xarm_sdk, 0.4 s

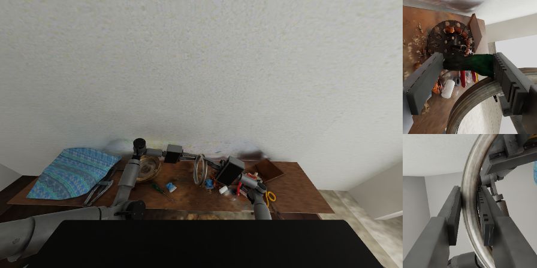R 495 -14 285, 31 90 30, -6 34 -94, 13. L 591 50 188, 13 -93 -34, -20 -37 91, 42. Base. Camera 139 1 753, 77 0 -64, 0 -100 0
right.set_servo_cartesian([495.4, -13.7, 285.4, -72.2, 9.2, -15.9])
right.set_gripper_position(123)
left.set_servo_cartesian([591.4, 50.0, 188.0, 110.8, -13.7, 3.0])
left.set_gripper_position(385)
base.move(0.0, 0.0, 0.0)

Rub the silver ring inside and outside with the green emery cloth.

right.set_servo_cartesian([495.3, -13.8, 285.8, -72.2, 9.3, -15.8])
right.set_gripper_position(0)
left.set_servo_cartesian([559.3, 62.3, 143.2, 111.1, 11.7, 12.5])
left.set_gripper_position(334)
base.move(-0.1, 0.1, 0.0)
